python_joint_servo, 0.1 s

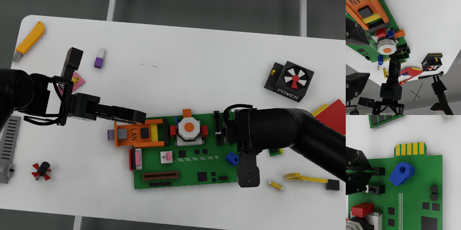R joints -58 -30 86 -81 65 -33 54, 453 -90 45, 26 5 -96, -16 99 0, 9. L joints -42 47 -47 -70 80 67 -39, 428 156 167, 3 -88 -47, -20 -47 86, 49. Camera 128 38 1158, 31 3 -95, 10 -99 0
right.servo_j([-1.009, -0.530, 1.495, -1.408, 1.130, -0.579, 0.935])
right.gripper.move(0.009)
left.servo_j([-0.727, 0.826, -0.813, -1.221, 1.402, 1.177, -0.685])
left.gripper.move(0.049)

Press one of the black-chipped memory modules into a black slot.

right.servo_j([-1.000, -0.524, 1.503, -1.393, 1.141, -0.574, 0.923])
right.gripper.move(0.000)
left.gripper.move(0.050)
